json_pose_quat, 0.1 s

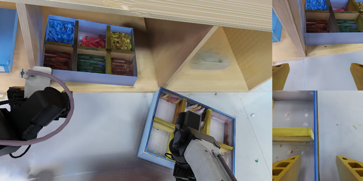R 185 -350 39, -4 -61 -79, -100 7 0, 51. L 266 139 109, 81 10 -58, 20 -98 10, 93. Camera 2 1 691, 52 -16 -84, 18 -94 29
{"right": {"position": [0.185, -0.350, 0.039], "rotation": [0.238, 0.644, -0.693, 0.222], "gripper": 0.051}, "left": {"position": [0.266, 0.139, 0.109], "rotation": [0.002, -0.883, -0.109, -0.457], "gripper": 0.093}}

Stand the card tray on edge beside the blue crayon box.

{"right": {"position": [0.183, -0.354, 0.039], "rotation": [0.242, 0.645, -0.692, 0.218], "gripper": 0.050}, "left": {"rotation": [0.003, -0.883, -0.109, -0.457], "gripper": 0.094}}
